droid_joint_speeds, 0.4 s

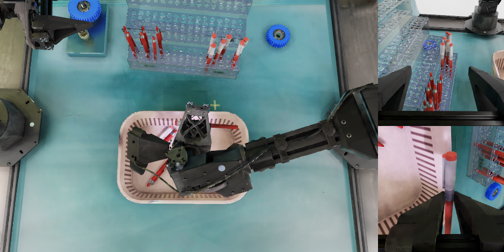R joints 16 30 -15 -31 94 26, -17 -28 134, 58 -14 -80, 80 -8 60, 8. L joints 67 -28 56 83 -62 -63, 181 193 269, 9 -99 -13, -100 -10 1, 62. Camera -161 6 793, 21 -2 -98, 0 -100 2

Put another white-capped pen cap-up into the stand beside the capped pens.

[0.03, -0.36, 0.87, -0.84, -0.06, 2.06, 1.00, 0.00, 0.00, 0.00, 0.00, 0.00, 0.00, 0.01]
